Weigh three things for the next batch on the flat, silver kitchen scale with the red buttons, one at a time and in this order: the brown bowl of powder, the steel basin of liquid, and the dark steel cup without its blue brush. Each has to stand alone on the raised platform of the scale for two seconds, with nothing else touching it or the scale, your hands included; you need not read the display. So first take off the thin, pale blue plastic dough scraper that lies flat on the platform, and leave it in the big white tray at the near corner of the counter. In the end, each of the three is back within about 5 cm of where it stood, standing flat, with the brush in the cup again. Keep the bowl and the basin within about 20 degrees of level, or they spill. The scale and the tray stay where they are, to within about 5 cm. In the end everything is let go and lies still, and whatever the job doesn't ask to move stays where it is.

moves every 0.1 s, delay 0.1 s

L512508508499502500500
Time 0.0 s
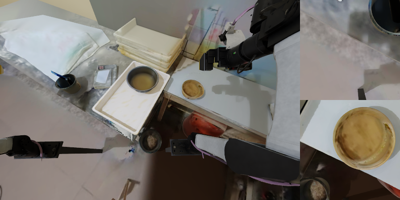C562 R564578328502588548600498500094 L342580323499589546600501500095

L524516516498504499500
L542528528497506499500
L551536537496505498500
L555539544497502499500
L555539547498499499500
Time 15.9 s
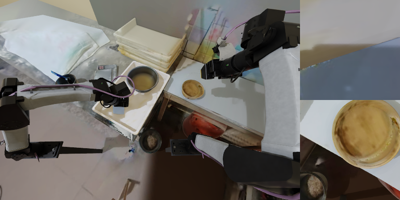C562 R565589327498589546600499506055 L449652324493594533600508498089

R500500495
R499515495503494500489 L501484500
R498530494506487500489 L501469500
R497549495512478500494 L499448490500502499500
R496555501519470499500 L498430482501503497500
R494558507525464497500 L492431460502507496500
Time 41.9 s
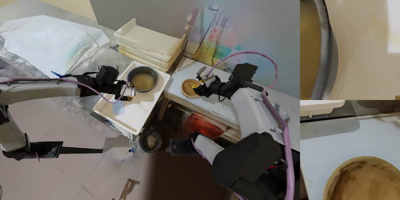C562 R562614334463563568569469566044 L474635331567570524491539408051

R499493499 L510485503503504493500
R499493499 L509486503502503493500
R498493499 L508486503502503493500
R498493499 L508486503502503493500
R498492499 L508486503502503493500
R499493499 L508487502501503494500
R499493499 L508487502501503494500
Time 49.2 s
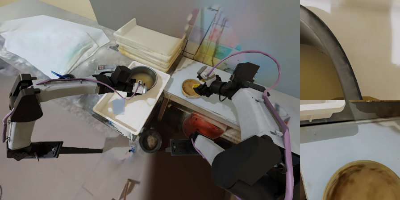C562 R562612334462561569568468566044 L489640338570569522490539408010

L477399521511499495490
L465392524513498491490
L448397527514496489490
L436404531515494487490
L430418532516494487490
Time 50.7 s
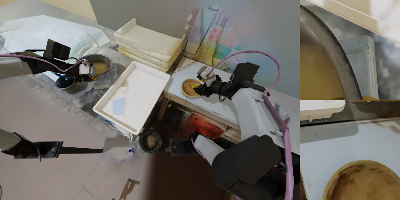C562 R562612334462561569568468566044 L420623351558576530507532405010

L510494513519506489490
L513488517520505488490
L513488517517504489490
L512492514514504490490
L512498510512504491490
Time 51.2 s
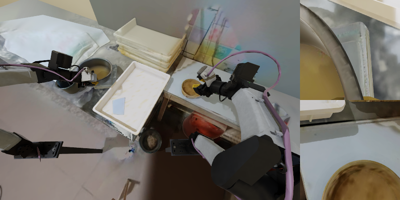C562 R562612334462561569568468566044 L419632350561572533507536407010

L511503507509503492490
L509509503507503493490
L507509500504502494490
L505510497502502495490
L503509496500502497490
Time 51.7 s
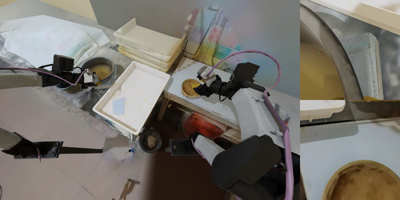C562 R562612334462561569568468566044 L422634352566566536508542410010

L502509495
L502509495
L502509495
L502509495
L502509495
L502509495
L501509495
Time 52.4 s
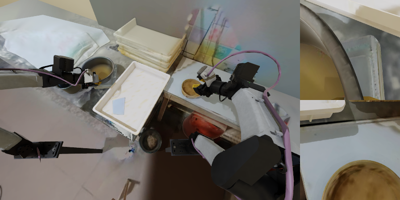C562 R562612334462561569568468566044 L422634352567565537509543410010

L500509495
L499509495
L499509495
L499509495
L499509494498501501540
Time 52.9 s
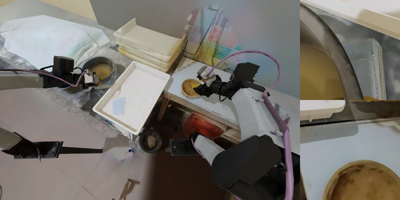C562 R562612334462561569568468566044 L423634352568563538509544410010

L499509495498501501540
L498509494496501501530
L496505495496500500500
L495503495496499500500
L495503495496499500500
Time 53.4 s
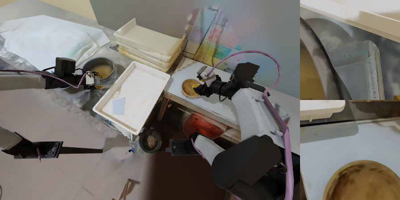C562 R562612334462561569568468566044 L424635352568563537506546411049

L494504495495498500500
L488495491495498500500
L482487488495498501500
L472474483495498501500
L465459478495499500500
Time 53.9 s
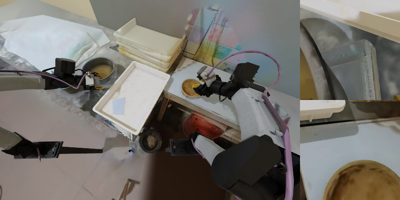C562 R562612334462561569568468566044 L423635351568563536505545411049

L463458479495498500500
L466467477494499500500
L477486479492499501500
L485498482491500501500
L489502486491499501500
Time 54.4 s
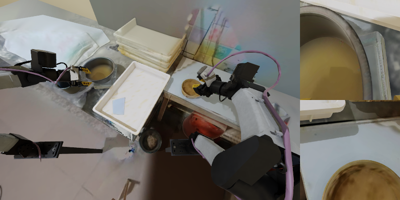C562 R562612334462561569568468566044 L414621348569561539506548413049

L490502488492499501500
L490500490493498501500
L490499491494498500500
L491498492494498500500
L491498493495498500500
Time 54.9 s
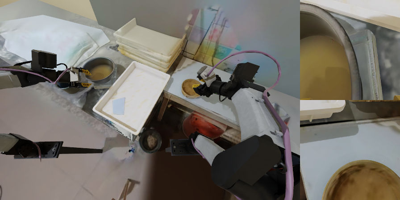C562 R562612334462561569568468566044 L414622346569563536505546412049

L491498493495497500500
L491498493495497500500
L491498493494497500500
L491498493494497500500
L491498493494497500500
L491498493495497500500
L491498493495497500500
L492497493495498500500
L492497493495498500500
L492497493495498500500
L493496494496498500500
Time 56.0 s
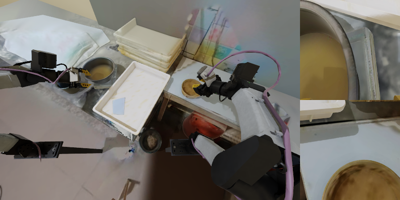C562 R562612334462561569568468566044 L413622346568563536505545411049

L494496494496498499500
L494495495497498499500
L494495495497498499500
L494495495497498499500
L494495495497498499500
L494495495497498499500
L495496495497498499500
L497500495497499500500
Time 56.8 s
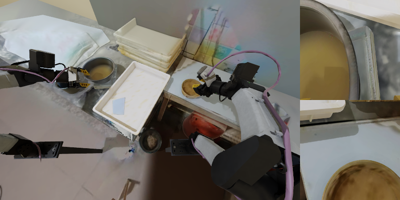C562 R562612334462561569568468566044 L412621346569563536506545411049

L499503496497499500500
L499504497497500501500
L499504498
L499504498
L500503499
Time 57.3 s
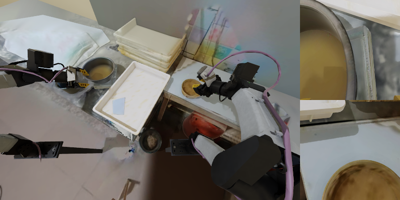C562 R562612334462561569568468566044 L412621345568564536507543410049

L500502499
hold
L505510503
L510517507
L515525511
L517531514
L519532514
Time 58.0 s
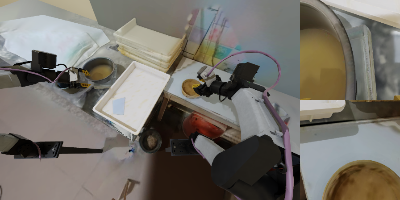C562 R562612334462561569568468566044 L413624346568564535507542409049

L519530516
L519528517
L518528518502498501500
L514519515503498500500
L508512511502498501500
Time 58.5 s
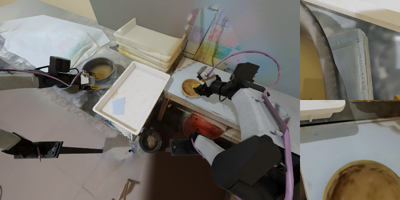C562 R562612334462561569568468566044 L420635350569564533506541409049

L505507508501498501460
L504505506501498501460
L503509502499499502468
L500515498496498503489
L499515498496499503491
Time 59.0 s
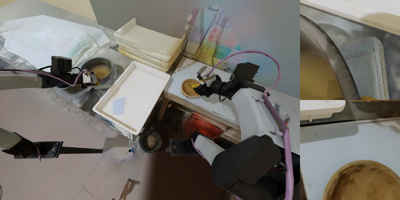C562 R562612334462561569568468566044 L421633353570561537507545411009

L499515498496499503491
L499515498496499503491
L498486501498499504491
L497457505499499504491
L505432506502500504491
L514408509508501503492
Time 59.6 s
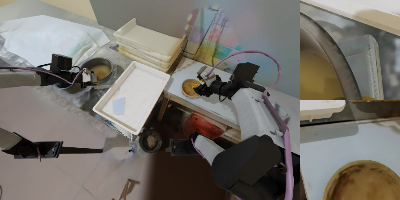C562 R562612334462561569568468566044 L421632352568566532507538408009

L537410507513503500492
L560413505518506496492
L577427503521508493492
L583442502520507492492
L583457506518505492492
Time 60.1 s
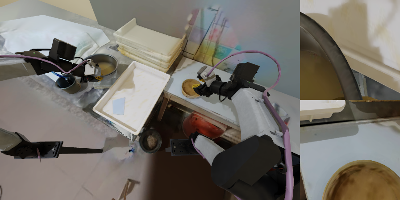C562 R562612334462561569568468566044 L436617346564572525499533406008

L580465510517503493492
L580462513517502492492
L582455514519501490492
L585449513520502488492
L587447511520502486492
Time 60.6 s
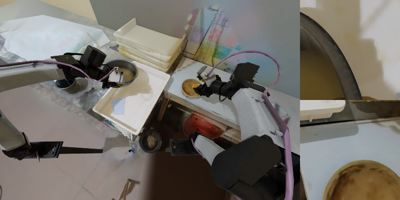C562 R562612334462561569568468566044 L463623339562576518490530405008

L576458511519502486492
L563472512518502487492
L542487515517500488492
L532495521517499487492
L525494526519498485492
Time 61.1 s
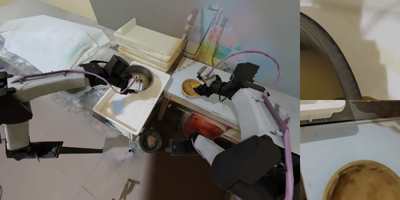C562 R562612334462561569568468566044 L483631332563577513484530406008

L524492529520498484492
L526485528520499483492
L523489522516499485492
L520494518513499488492
L518500514511499490492
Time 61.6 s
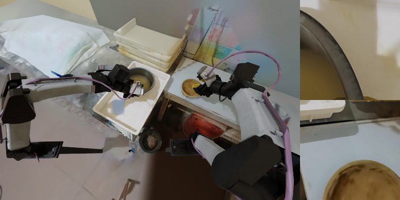C562 R562612334462561569568468566044 L485639334567572517486535407008

L516506511509499491492
L513512509508499493492
L511513507506499495492
L509514504504499497492
L506512504504499498492
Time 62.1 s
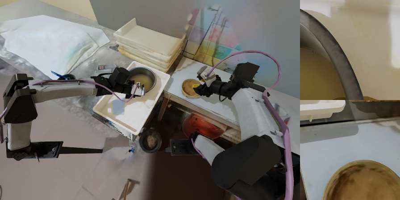C562 R562612334462561569568468566044 L488641335572566521490539408008

L504512504504500499492
L504512503504500500492
L504512503504500501492
L503512503504500501492
L503512503504500501492
L503512503504501501492
L503512503505501501492
L503512503505501501492
L503512503505501501492
L503512503505501501492
L503512503505501501492
L503512503504501501540
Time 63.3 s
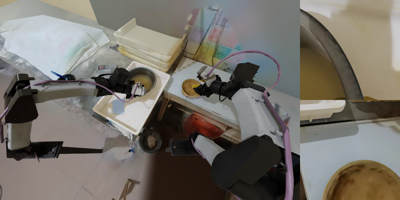C562 R562612334462561569568468566044 L489641336573565521492539408008

L503511502504501501540
L501512501502500502531
L501506499
L500504499
L501504498
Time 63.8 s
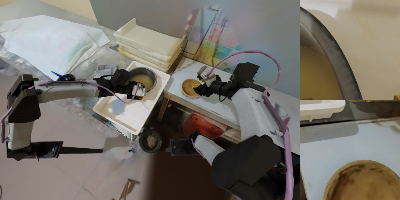C562 R562612334462561569568468566044 L489643337573564523491543410049

L501504498
L500504498
L490493494
L479481491
L461464486498499501491
L451441486499499499491
L438432491499501501494
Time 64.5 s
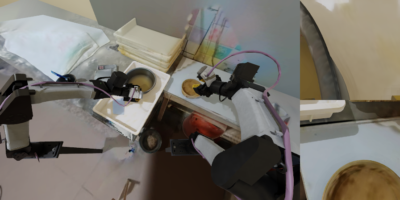C562 R562612334462561569568468566044 L482643333571567522488542410043

L429437498499502504500
L420457502498503508500
L414479498495503511500
L412493493492504513500
L413495490491504512500
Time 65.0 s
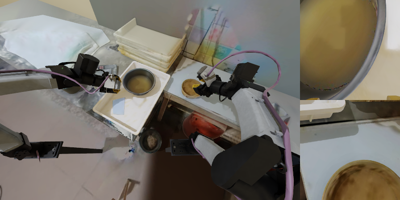C562 R562612334462561569568468566044 L454624336567571524487543411041

L414492489492505511500
L414490488492505510500
L415490487491503508500
L416493485490502506500
L417496483489500504500
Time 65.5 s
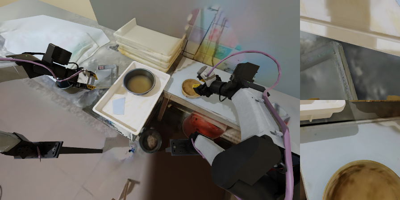C562 R562612334462561569568468566044 L419623341556580521483536408041

L418496482488498503500
L420497482488497501500
L422497482488497500500
L425499483488496499500
L428500484488496497500
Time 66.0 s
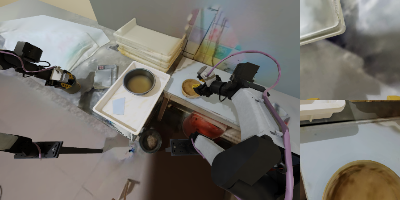C562 R562612334462561569568468566044 L383625342548585519491526404041

L441502487489496495500
L452504487490496494500
L477500486492499494500
L495493487494501495500
L507489490496502495500
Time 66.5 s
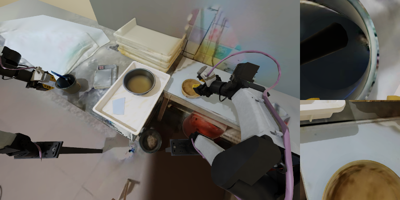C562 R562612334462561569568468566044 L358629342546587516500518402041

L509488491496501495500
L509490491496500495500
L509490491496500495500
L508490491496500495500
L509490491496500495500
L509490491496500495500
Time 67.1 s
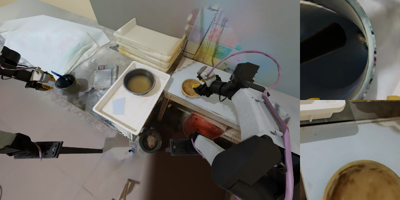C562 R562612334462561569568468566044 L358629342547587516499519402041

L508490491496500495500
L508490491496499495500
L508490491496499495500
L508490491496499495500
L508490491496499495500
L508490491496499495500
L508490491496499495500
L508490491496499495500
L509490491496499495500
L507490492496499496500
L506492494497499497500
L504492495498499497500
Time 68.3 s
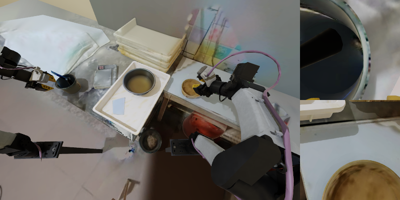C562 R562612334462561569568468566044 L359628341549586514498517402041

L504493496498499498500
L504494496498499498500
L503494496
L503494496
L509504497
L515515497
L521526498
L522532499
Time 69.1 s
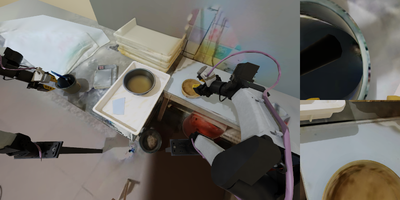C562 R562612334462561569568468566044 L361630340550586513498517401041

L520532503
L518533505
L512524504
L506514504
L502505504500497500460
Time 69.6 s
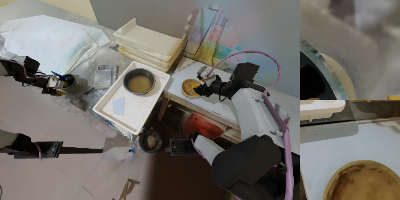C562 R562612334462561569568468566044 L369641340550585512497516401041

L501503501499498500460
L501503498498499499481
L501504496497499500492
L501504496497499500492
L501504495497499500491
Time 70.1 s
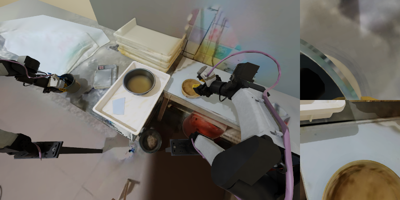C562 R562612334462561569568468566044 L369641342550585515498518402009

L501486496497497499492
L501469496497495499492
L507450499497492499491
L513434505500490500491
L524435513502483500491
L532447514501476500491
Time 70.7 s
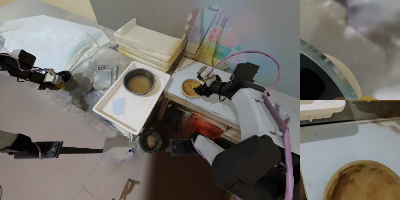C562 R562612334462561569568468566044 L371630342550585515505515401009

L541468518499469500491
L546480524499465500491
L550484536502462500491
L551483545506460500491
L551483551507458500491
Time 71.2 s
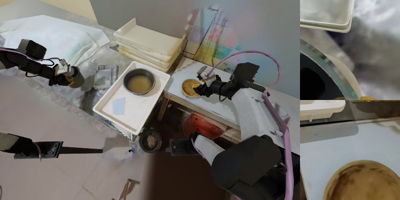C562 R562612334462561569568468566044 L392623344542588522532509405009

L551485555508457500491
L550485554508457500492
L550484552509457500492
L549483550509457499492
L548483546509457500492
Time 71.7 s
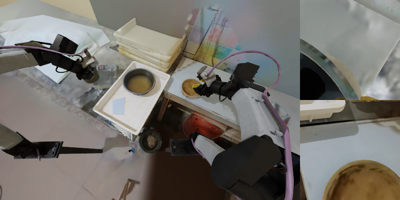C562 R562612334462561569568468566044 L417624358527589536566510425009

L532496537507459500492
L516509527506461501492
L496516516504469503492
L489514512505477503492
L487506513507484502492
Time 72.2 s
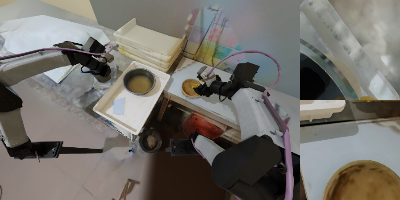C562 R562612334462561569568468566044 L433630365511590543588511453009

L490501514509489502492
L491506512507492502492
L492510509506494502492
L493509507504495501492
L494509506504495501492
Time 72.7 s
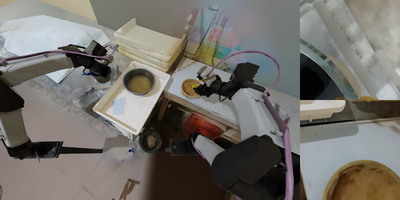C562 R562612334462561569568468566044 L432632367507588548591514461009

L494509506503496501492
L494509506503496501492
L494509507502496501492
L494510507502496501492
L494509507502496501492
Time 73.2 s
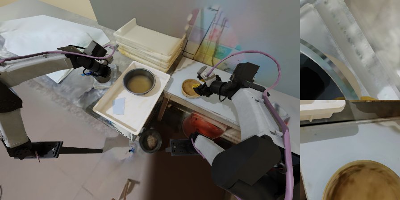C562 R562612334462561569568468566044 L432631367507587549591514461009

L494510507502496501492
L494510507502496501532
L494509507502496501532
L494509506502496501524
L494506507502496501500
L494506506502496501500
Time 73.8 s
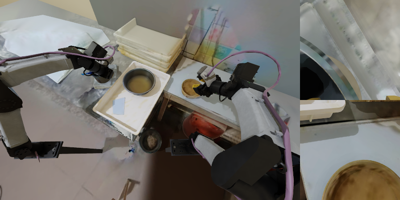C562 R562612334462561569568468566044 L432632367507587549591514461039

L494505507502496501500
L493494500502496501500
L493482494502496501500
L491461484502496502500
L489440475502496501500
L484419475503495498500
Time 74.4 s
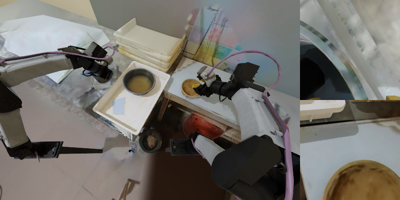C562 R562612334462561569568468566044 L430632365506589546591514461039

L479406479504495495500
L463414480502493490500
L450431477498492487500
L435461474494490483500
L430483473492489480500
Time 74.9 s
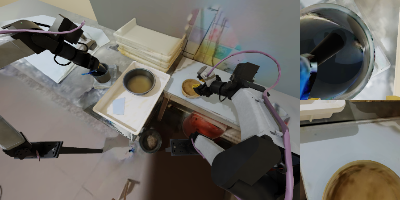C562 R562612334462561569568468566044 L422602356515587548594503465039

L447508477494491483500
L469517488498494485500
L491511500502497490500
L502502506504499493500
L504491509507499495500
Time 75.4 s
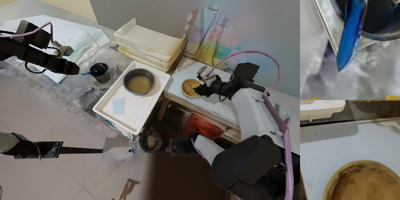C562 R562612334462561569568468566044 L402607347524589538596486475039

L501490509506498497500
L498492506505498498500
L497492505505497499500
L497492505505497499500
L496492505505497500500
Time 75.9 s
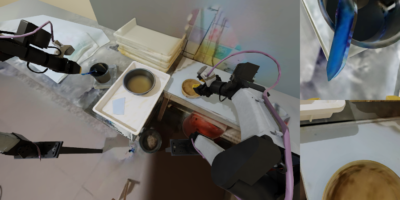C562 R562612334462561569568468566044 L404606348527588540595483473039

L496492505504497500500
L496492505504497500500
L495492505504497500500
L496492504504497500500
L496492504504497500500
L496492504504497500500
L495492505504497500500
L495492505504497500500
L496492504504497500500
L496492504504497499500
L497492504504498499500
L497492504504498499500
L496493504504498500500
L496493504504498500500
L496493504504498500500
L496493503504498500500
L496493503504498500500
L493502508504508500500
L490511512504518500500
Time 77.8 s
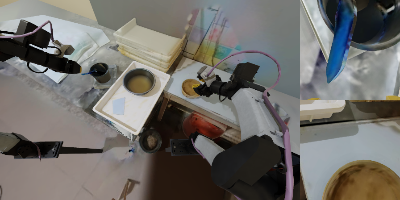C562 R562612334462561569568468566044 L404606349527587540595483473039

L492520516503517500500
L499526517503514500500
L510532517502509500500
L514534517502506500500
L514531519503503500500
